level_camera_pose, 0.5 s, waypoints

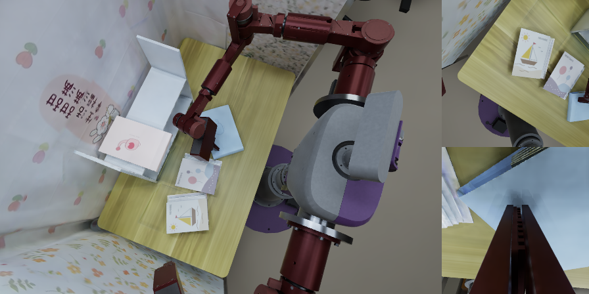R -21 1004 228, 39 91 -12, 22 3 98, 0. L -113 621 -200, -24 96 12, -30 -19 93, 92. Camera 1043, 0 97 23, 100 0 0
R495751307539591488522503598000 L472655200476596512470481593092

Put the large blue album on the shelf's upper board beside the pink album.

R497754308541591490520502598000
